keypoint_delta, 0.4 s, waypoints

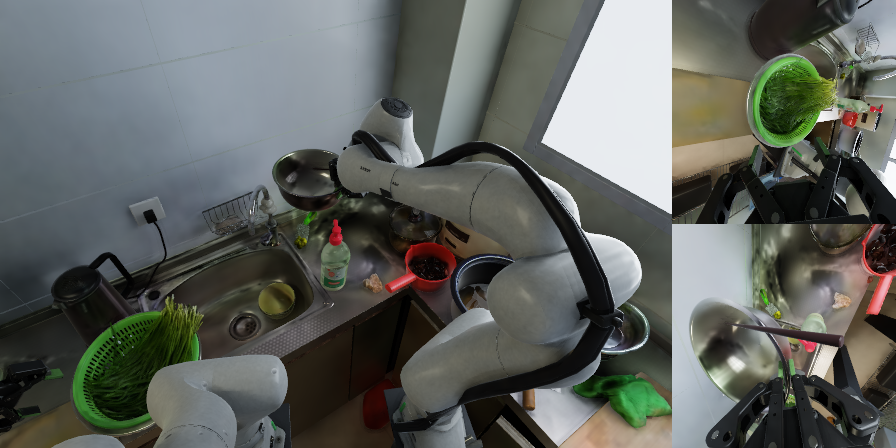R 9 678 798, -33 90 28, 67 44 -59, 11. L -614 835 319, 40 80 46, 52 -61 60, 88. Camera 1079, 0 71 71, 100 0 0

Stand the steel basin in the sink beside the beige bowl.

R421532378504504488491495503 L500500500
